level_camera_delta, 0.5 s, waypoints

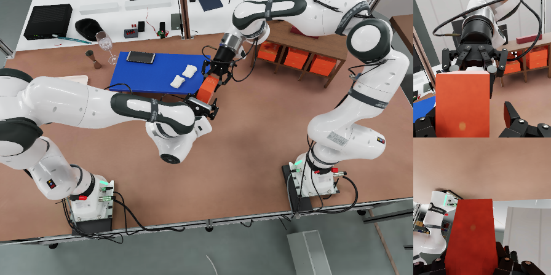R -6 818 633, -45 45 -77, 89 21 -40, 55. L -16 817 587, 35 25 90, 89 21 -40, 77. Camera 1136, -2 90 43, 100 2 0

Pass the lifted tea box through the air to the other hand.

R505502501500500501459 L499501502500500500501
